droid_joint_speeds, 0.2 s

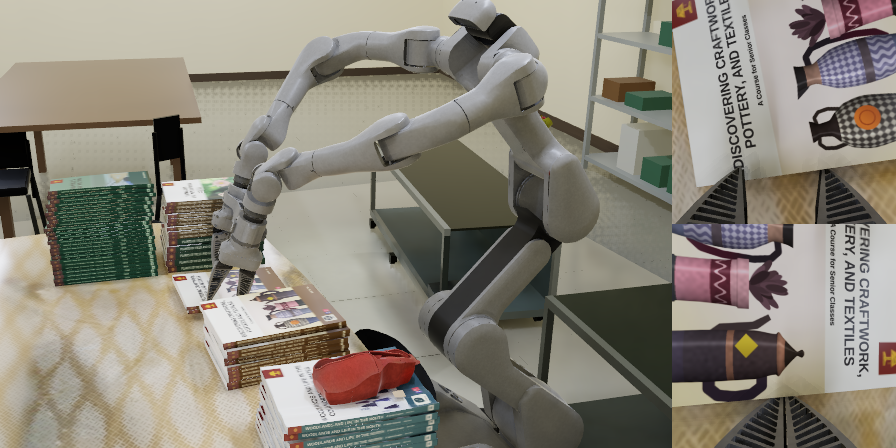R joints 40 -53 -131 -88 27 -21 23, 594 -314 26, 34 7 -94, 94 1 35, 0. L joints -18 1 96 -52 -8 36 -43, 626 -89 40, 30 -18 -94, -92 19 -33, 62. Camera 977 1686 893, -32 -88 -34, -94 34 0

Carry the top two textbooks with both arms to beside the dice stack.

[-0.03, 0.00, -0.02, 0.02, 0.00, -0.08, -0.05, 1.00, 0.02, 0.03, 0.03, 0.06, 0.01, -0.07, 0.00, 0.49]
